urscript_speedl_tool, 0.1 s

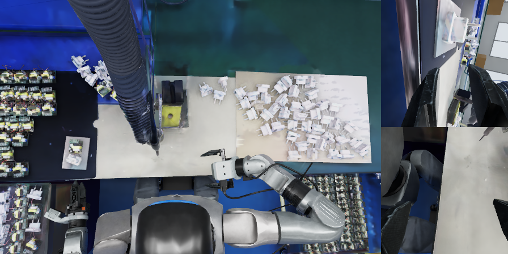R 100 735 -36, -78 61 -10, -12 1 99, 82. L -301 808 -84, -15 35 93, -8 -94 34, 25. Camera 851, 7 99 13, 100 -7 0

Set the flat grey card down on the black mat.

speedl(in_tool([0.000, 0.000, 0.000, 0.00, 0.00, 0.00]), a=5) # right
rq_move(0) # right
speedl(in_tool([-0.001, -0.009, -0.005, 0.08, 0.00, -0.02]), a=5) # left
rq_move(177) # left
